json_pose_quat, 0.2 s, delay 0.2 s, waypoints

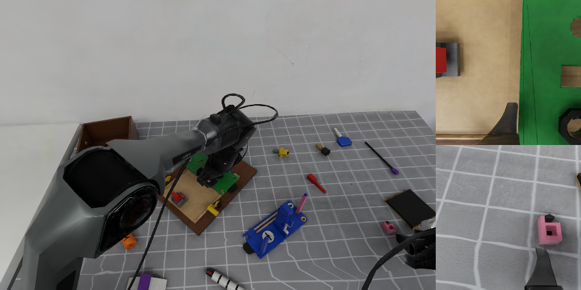R 208 -372 46, 69 13 -71, 18 -98 0, 38. L 376 58 64, 16 17 -97, 73 -68 0, 67. Camera 11 38 597, 66 2 -75, 0 -100 -3
{"right": {"position": [0.208, -0.372, 0.046], "rotation": [0.034, -0.922, -0.085, -0.376], "gripper": 0.038}, "left": {"position": [0.376, 0.058, 0.064], "rotation": [0.046, -0.910, -0.397, -0.110], "gripper": 0.067}}

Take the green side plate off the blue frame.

{"right": {"rotation": [0.037, -0.920, -0.088, -0.380]}, "left": {"position": [0.379, 0.064, 0.047], "rotation": [0.054, -0.906, -0.405, -0.116], "gripper": 0.026}}
